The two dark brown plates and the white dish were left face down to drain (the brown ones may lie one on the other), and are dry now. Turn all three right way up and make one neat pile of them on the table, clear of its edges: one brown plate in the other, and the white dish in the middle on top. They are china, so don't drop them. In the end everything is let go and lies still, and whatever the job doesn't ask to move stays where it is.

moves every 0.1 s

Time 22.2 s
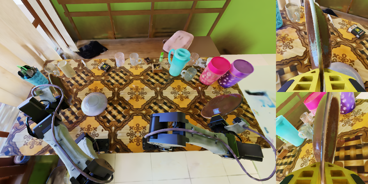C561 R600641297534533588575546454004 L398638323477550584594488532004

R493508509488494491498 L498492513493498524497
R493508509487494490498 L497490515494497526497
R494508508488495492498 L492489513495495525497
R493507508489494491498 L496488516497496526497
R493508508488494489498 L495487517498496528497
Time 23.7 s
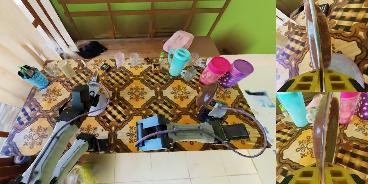C561 R587642310522541588596508473004 L433650335489559580587544479004

R499506505491496485498 L498482523513494523497
R500506506491495484498 L501483524514495525497
R502507504492497486498 L495480523515492522497
R501506505492496484498 L502483524515495522497
R501507505492496482498 L503482525516495523497
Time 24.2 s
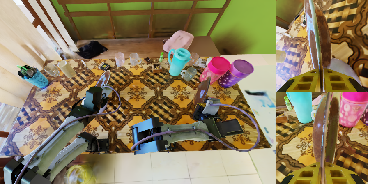C561 R583643313519542589598495481004 L443656338491558581573559466004

R503505504493497484498 L497479524516492520497
R502505504493496483498 L503481525516495520497
R502505504494496482498 L506482526516496521497
R504505504494497484498 L500480524517493519497
R502505504494496482498 L506483524516495520497
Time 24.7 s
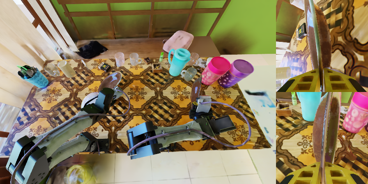C561 R578645316516542589598482491004 L454661341495556583553571455004

R502505505494496480498 L508484525516496521497
R504504504495497482498 L501481524517492518497
R503504504495497482498 L506482525516494518497
R504504505496496480498 L510481527517496519497
R505504503496498482498 L504477526518493516497
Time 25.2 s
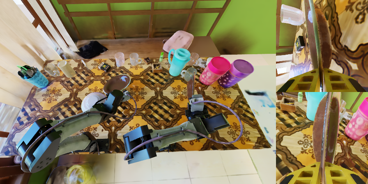C561 R574647318514541590595467500004 L464669343498556583530579447004

R503504504496497481498 L507480526518494516497
R503504505496496479498 L510480528520494515497
R501504507496494477498 L511487530521493515497
R499505507497494476498 L511494528521493515497
R500505507497494475498 L506496526523491513497
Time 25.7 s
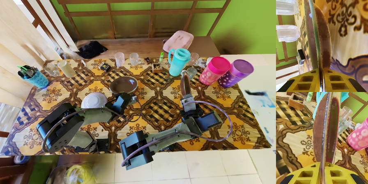C561 R568649321509539592587452512004 L473677346499553585509585448004

R500504508497494474498 L503500523522490511497
R501503508497495474498 L498504518519489509497
R502503508498495474498 L494506514516489508497
R503504508498496474498 L489506510513489507497
R503503509498496474498 L486508507510489506497
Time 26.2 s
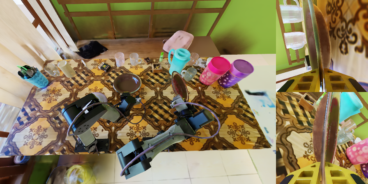C561 R561652324503537593572435524004 L479682350498541591503591459004

R503502509498496474498 L483508505508489506514
R504501509499496473498 L482509503507489505500
R504501509499496473498 L481507501506488506509
R504502510500496473498 L480504501505488506500
R504501510500497473498 L480501499505488506507
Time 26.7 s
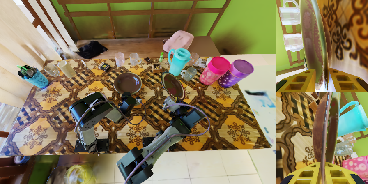C561 R553655326496537593552421534004 L480685351499539592503592461017

R505501511500497473498 L479501497505488506508
R505500511501498473498 L480501491505488506506
R506499512502498472498 L480501485505487506500
R507498512502498472498 L479500482506486505500
R509497512502499474498 L477498482506485505500
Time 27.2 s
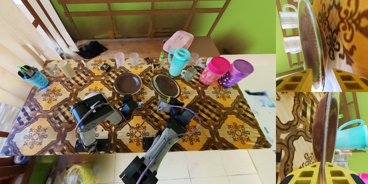C561 R546658329490538592528412539004 L482686346502540592502592460024

R512494511503502477498 L474497487506485506500
R515494510503503480498 L473495490506484506500
R516494509503505482498 L472495491505484507500
R517492509503505483498 L471495491505485508500
R516492510503505483498 L472495491505485508500
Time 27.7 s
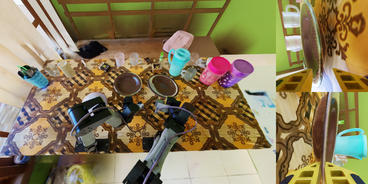C561 R544659330488539591514410541004 L483684341502539592505592461024

R515492510504505484498 L472496491505486509500
R515492510504505484498 L472497491505486509500
R517492509504506486498 L472498494505486509500
R520490508504507487498 L471498497505485509500
R521489508504508488498 L471498499505486508500
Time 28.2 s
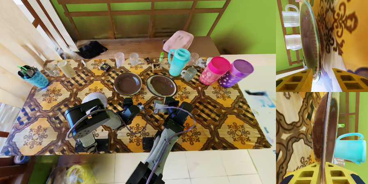C561 R542660331486540591507409541004 L483684339501540592505592460024

R521488508504509489498 L472497500505486508500
R521489508504509490498 L474497501506486508500
R519489508504508491498 L474498500506487508500
R516490507504507492498 L476497501506488508500
R512491505503505494498 L478498501505489507500
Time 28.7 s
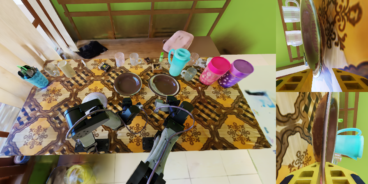C561 R546659332493539592504408539004 L481683339496538592505592462024

R509492503502504496498 L481498501504490507500
R505494502501502498498 L485499500504492506500
R503495501 L489497500503494504500
R501495501 L493496501503496502500
R500495501 L496496501502498501500
